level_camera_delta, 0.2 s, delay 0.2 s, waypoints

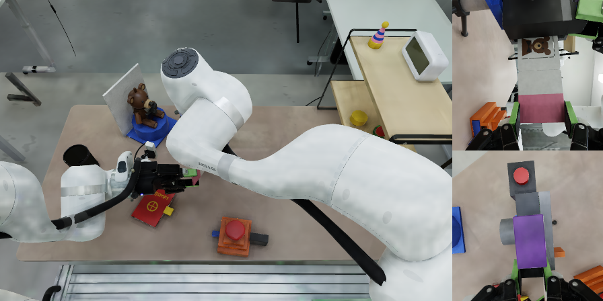R -39 662 469, 12 97 23, 88 1 -48, 31. L -76 718 361, 99 0 10, 0 -100 -1, 58. Camera 879, 1 85 53, 100 -2 0

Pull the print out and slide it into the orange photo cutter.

R500500500499500499469 L490499484499500500460
